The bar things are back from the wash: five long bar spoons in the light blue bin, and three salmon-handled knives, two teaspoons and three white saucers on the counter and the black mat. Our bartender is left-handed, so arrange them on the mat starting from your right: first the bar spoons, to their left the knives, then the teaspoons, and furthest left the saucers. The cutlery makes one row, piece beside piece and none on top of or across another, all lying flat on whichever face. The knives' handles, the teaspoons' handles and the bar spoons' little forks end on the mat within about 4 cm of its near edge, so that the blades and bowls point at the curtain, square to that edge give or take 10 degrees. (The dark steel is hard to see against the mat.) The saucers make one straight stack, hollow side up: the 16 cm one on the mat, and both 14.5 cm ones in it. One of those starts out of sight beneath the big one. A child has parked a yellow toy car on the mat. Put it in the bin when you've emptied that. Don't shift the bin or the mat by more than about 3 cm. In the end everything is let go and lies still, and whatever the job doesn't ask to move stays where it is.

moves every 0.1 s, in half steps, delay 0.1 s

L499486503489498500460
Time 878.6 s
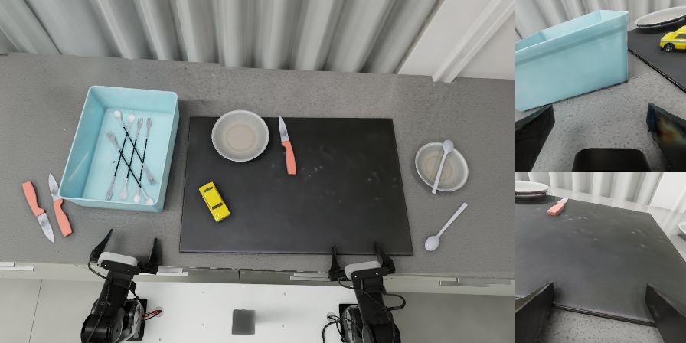C568 R565725295495537593599489510100 L428722302510530595594528481100

L499472507480498499460
L497426519468494496460
L497384529462490492460
L491366562451480481463
L486368588442474474480
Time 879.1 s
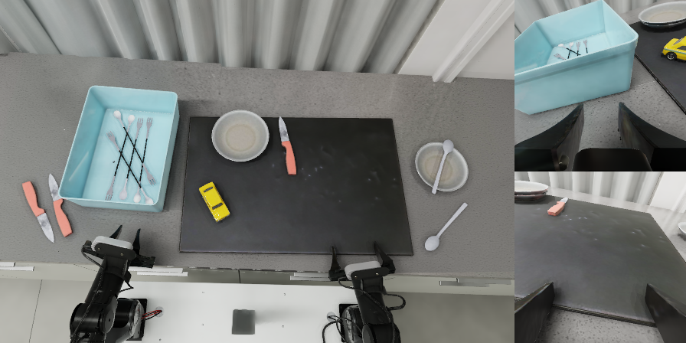C568 R565725295495537593599489510100 L428708306506551586596521481021

L483408623440460464494
L483446645445448460500
L480484659458434461500
L475498663470426469500
L477508645484430476500
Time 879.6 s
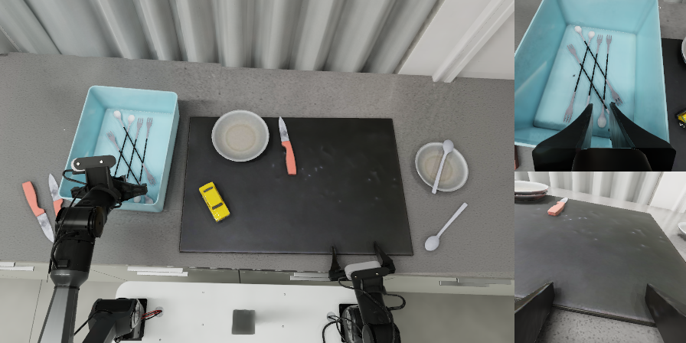C568 R565725295495537593599489510100 L424698334497578563599496511016

L479502625496436480500
L484496582504452488500
L487486553506466493500
L491474521506482500500
L493466505507492501500
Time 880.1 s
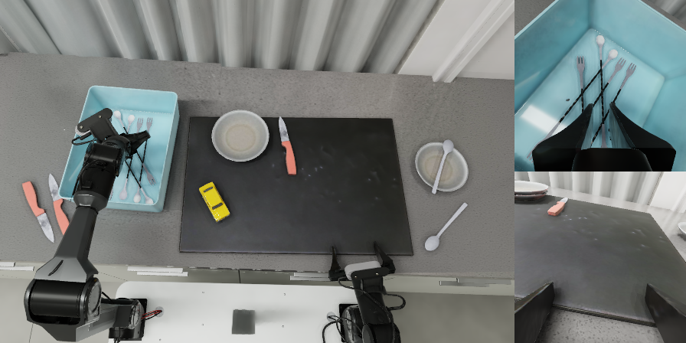C568 R565725295495537593599489510100 L421705356484583554587486547016

L495464493506498504500
L496462489506500504500
L496462489506500504500
L496462489506500504500
L496466489505500502500
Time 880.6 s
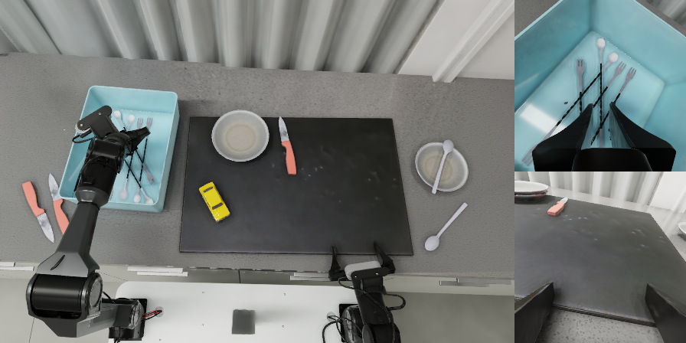C568 R565725295495537593599489510100 L420704357483582554586485549016

L496474491
L498486494
L499496496
L499500498
hold
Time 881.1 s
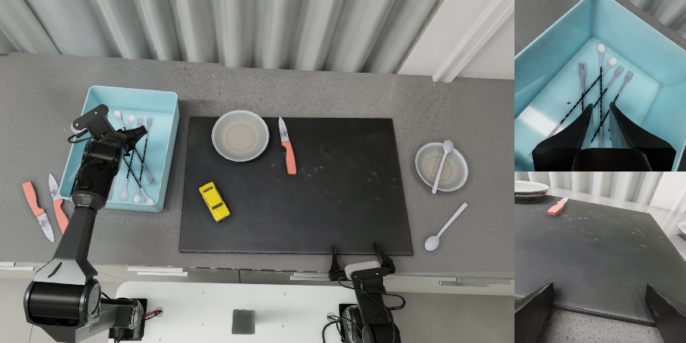C568 R565725295495537593599489510100 L420700356483581556586485549016

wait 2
L501514504501500502500
L502526506
L510562513507498501500
L515592522511498500500
L518612527509500496500
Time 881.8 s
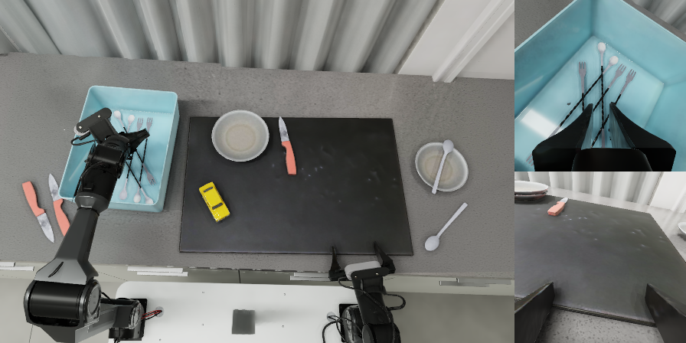C568 R565725295495537593599489510100 L420705357481580557586486548016

L518616527507502495500
L514598518500504496500
L510580509495502498500
L507558501491502499500
L505548496489500500500
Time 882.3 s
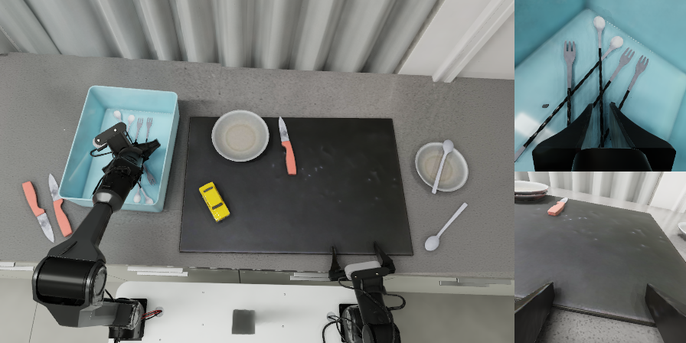C568 R565725295495537593599489510100 L422723360482578560587484547016

L504538494490500502500
L501534493490500502500
L501534491489500500500
L501528491491498499500
L499526492493498499485
